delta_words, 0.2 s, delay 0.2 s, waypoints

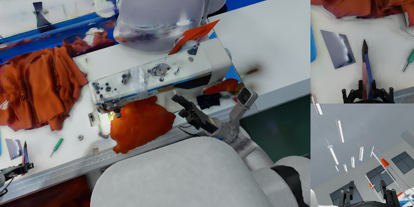R 60 503 179, -72 -67 21, -22 50 84, 54. L -514 826 56, -1 93 37, 99 -5 15, 18. Camera 857, -1 94 35, 100 1 0

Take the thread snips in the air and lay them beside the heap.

R right 0 tipaway 0 open 1 L left 16 down 7 near 11 tipnear 2 ccw 1 tipleft 3 close 18
